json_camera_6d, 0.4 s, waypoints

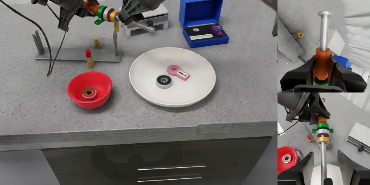R -20 -190 606, -54 19 82, 58 -62 53, 47. L -122 -220 677, 43 6 90, 39 -91 -12, 24. Camera 480, -2 -69 -72
{"right": {"position": [-0.020, -0.190, 0.606], "rotation": [-0.605, -0.765, -0.221, 0.584, -0.615, 0.529], "gripper": 0.047}, "left": {"position": [-0.122, -0.220, 0.677], "rotation": [-0.817, -0.400, 0.416, 0.388, -0.914, -0.118], "gripper": 0.024}}

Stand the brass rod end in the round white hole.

{"right": {"position": [-0.029, -0.195, 0.607], "rotation": [-0.587, -0.774, -0.238, 0.574, -0.605, 0.552], "gripper": 0.048}, "left": {"position": [-0.123, -0.218, 0.680], "rotation": [-0.818, -0.399, 0.414, 0.388, -0.915, -0.113], "gripper": 0.000}}
